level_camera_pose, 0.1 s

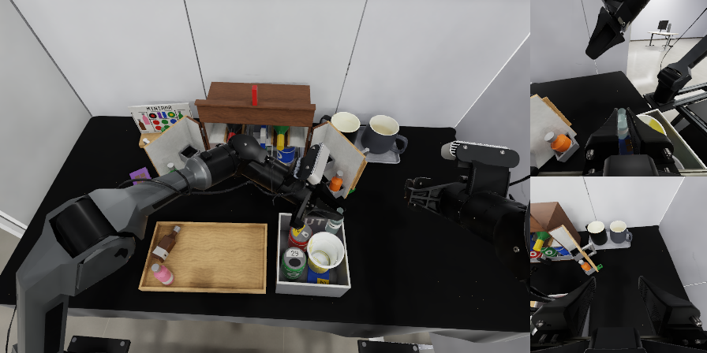R 297 403 255, 9 69 72, 99 2 -14, 70. L 140 469 245, 86 40 -32, -35 -2 -94, 12. Camera 638, 0 82 57, 100 0 0
R574601314509569572599502486070 L535617311586540468465498406012

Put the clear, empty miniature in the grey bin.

L536624312587540470467500405008
